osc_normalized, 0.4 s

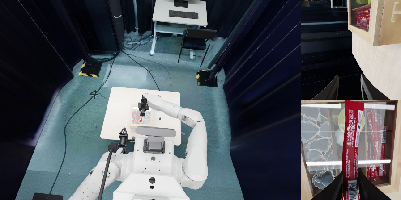R 517 113 141, -18 14 -97, 2 99 14, 22. L 320 253 147, 97 4 -25, -25 -1 -97, 33. Camera -16 20 1446, 45 2 -89, 7 -100 2

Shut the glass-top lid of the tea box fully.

[-0.009, 0.160, -0.046, 0.000, -0.001, -0.001, 0.61, -0.025, 0.014, -0.002, 0.002, 0.001, -0.002, 0.28]
